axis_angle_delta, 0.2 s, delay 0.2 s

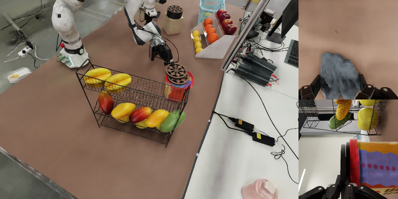R 664 -374 176, 76 -65 0, 0 0 -100, 10. L 229 122 8, 0 0 -100, 20 -98 0, 75. Camera 855 -1143 871, -23 54 -81, 88 47 6

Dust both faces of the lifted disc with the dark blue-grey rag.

right position: -0.4 0.1 1.0; rotation: -0.24 0.97 0.00 0.4; gripper: 0.0
left position: -0.1 0.1 2.6; rotation: -0.07 0.98 0.20 0.1; gripper: 3.5
